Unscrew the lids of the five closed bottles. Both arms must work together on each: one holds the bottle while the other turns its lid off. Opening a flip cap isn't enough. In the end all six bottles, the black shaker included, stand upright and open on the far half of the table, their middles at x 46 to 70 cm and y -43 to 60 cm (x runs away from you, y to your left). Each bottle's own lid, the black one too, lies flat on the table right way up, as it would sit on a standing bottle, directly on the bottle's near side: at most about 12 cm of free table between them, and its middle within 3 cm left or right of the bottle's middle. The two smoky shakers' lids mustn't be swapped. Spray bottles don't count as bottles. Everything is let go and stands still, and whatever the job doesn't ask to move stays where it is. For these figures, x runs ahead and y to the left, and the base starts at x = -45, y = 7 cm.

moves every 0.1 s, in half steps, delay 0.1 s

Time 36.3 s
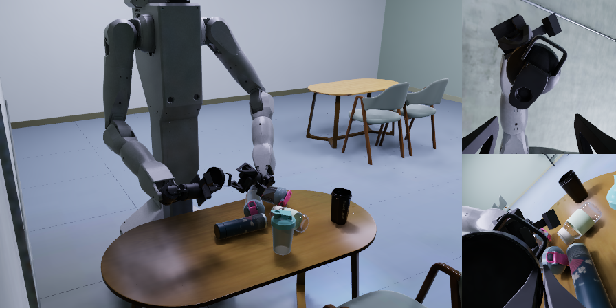C520 R489668623583513554533567434005e386636681 L501668648436467431546411499069e532625775 E500564

R500496500
R500496500
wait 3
R500496500
R500496500
R500496500
L498498499496500498500
L496496495494498494500
L490496490488494489500e517488484
Re482494488 L484492487482490483500e519488481
Re479492484 L481490481476488476500
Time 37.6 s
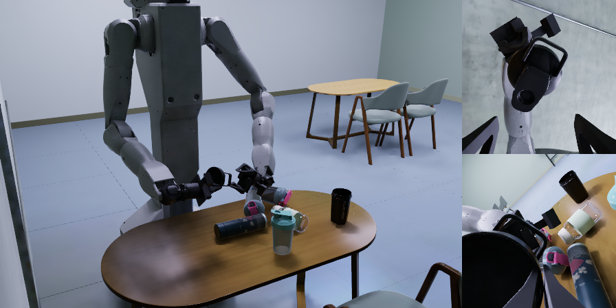C520 R489667623583512555534568435004e385636680 L499669647436467431541409506069e533625774 E500564

R496500495 L488482476472486476500
R494498490 L478488477472486476500
L469488477474486477500
R504498505 L468488476478488482500
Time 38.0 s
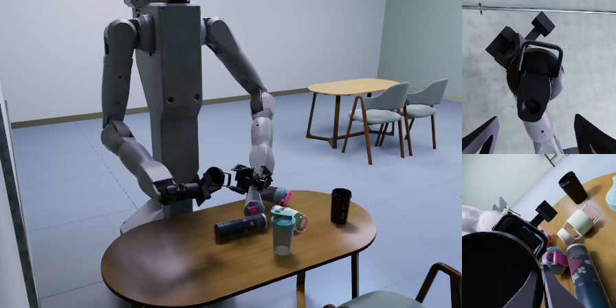C520 R489667622583513554533567434004e383636679 L497668643437466430522406526069e533626771 E500564

R503496504e480492487 L471488478481490485500
Re478492486 L474484477487494491500
R493498496 L470480475493498496500
R495496493 L473480474
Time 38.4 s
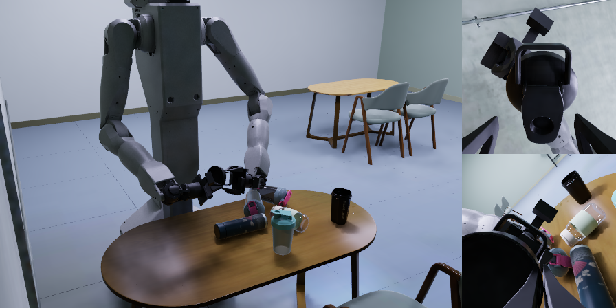C520 R490667623583512555534568435004e382635677 L491667639438465430511408537069e530628768 E500564

R503496504 L475480475
R503498506 L481484481
R503496504e485492490 L487486486
R502496501e485492490 L492490494
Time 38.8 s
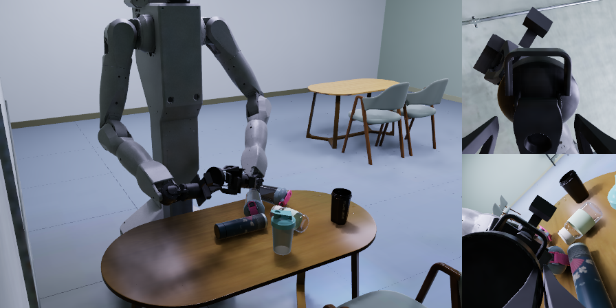C520 R489668623583512555533568434004e381635677 L487665635438465430511408537069e528629766 E500564

R496498495 L496492498
R497496494 L498494499500500500460
R502496501 L498496499500500500460
R503498504 L498494499498500499460
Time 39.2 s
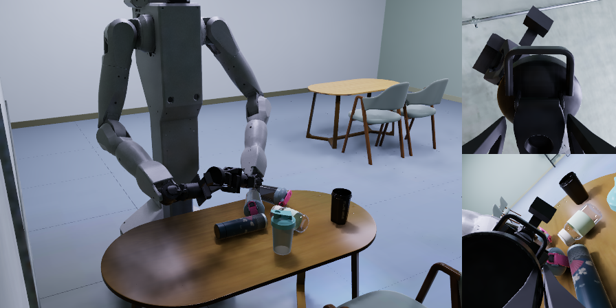C520 R489667622583512554533567434004e380635676 L487664634438465430511408537048e528629766 E500564

R503498504 L497496501500500500460
R503496504 L497496501500500500460
R501496503 L498496499500500500460
L499496497
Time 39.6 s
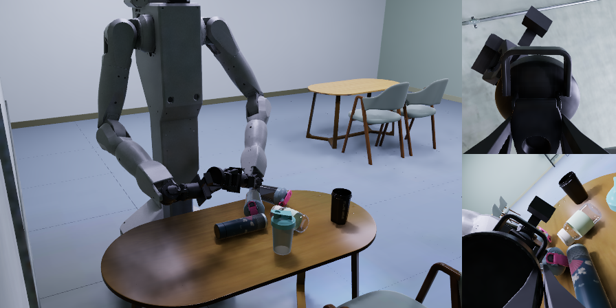C520 R489667622583512554533567434004e380635675 L487664634438464430511408538042e528629766 E500564

L498496499
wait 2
R499498502499500502530 L500496500
R499498502499500502530 L500496500
R500496500500500500523 L500496500
R500494500501500498505 L500496500
R500496500 L500496500
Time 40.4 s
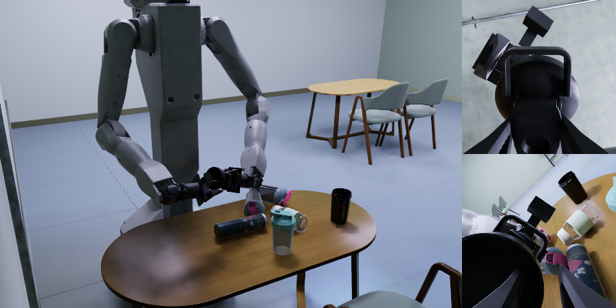C520 R489667622583513554533567434032e379635675 L487664634438465430510408537042e528629766 E500564

hold
R501496498
R500496500
R500496500
R495496497
R492494494
R479494484 L501494503
R468494476 L503490504
R473496479 L503490504
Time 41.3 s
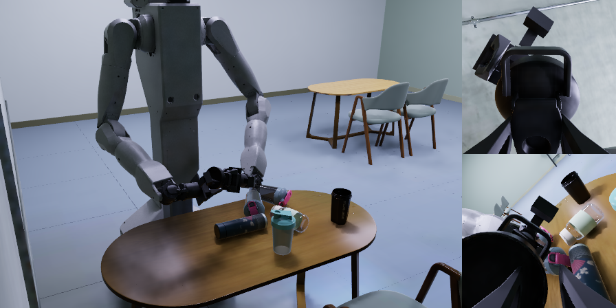C520 R488666622583512555534567435032e379634675 L486663634437464431511408538042e528629766 E500564

R475496480e471488482 L508484506
R475494482e472486480 L513482509
R475496482 L515480510
R481496481 L511490508
